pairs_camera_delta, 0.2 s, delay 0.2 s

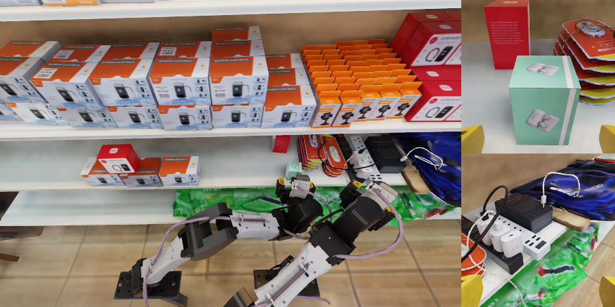R 407 122 625, 75 -38 55, 65 60 -47, 74. L 235 103 807, 15 -69 71, 99 9 -11, 74. Camera 748, -1 -62 -78

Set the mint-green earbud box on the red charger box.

R: position x=+2 y=-4 z=-11 rotation rx=+0.4 ry=+1.4 rz=-0.1 grip=-1 | L: position x=+2 y=+7 z=+6 rotation rx=+0.0 ry=-0.7 rz=+0.6 grip=-1
